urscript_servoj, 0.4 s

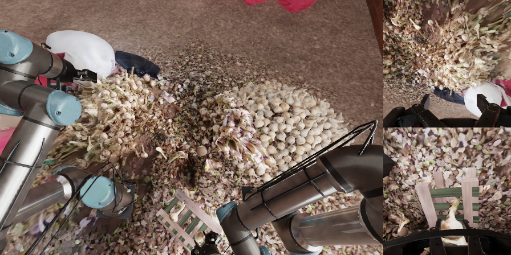R joints 205 -98 142 -135 -117 72, -153 -60 229, 41 21 -89, -66 74 -13, 43. L joints 72 -126 111 -103 -81 -17, 377 412 579, 50 1 -87, -1 100 0, 87. Camera -142 -22 1130, 50 1 -87, 2 -100 0
servoj([3.5865, -1.7044, 2.4718, -2.3478, -2.0417, 1.2596]) # right
rq_move(130) # right
servoj([1.2501, -2.2014, 1.9362, -1.8005, -1.4069, -0.2888]) # left
rq_move(0) # left

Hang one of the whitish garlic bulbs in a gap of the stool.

servoj([3.5802, -1.6460, 2.4975, -2.4316, -2.0405, 1.2552]) # right
rq_move(246) # right
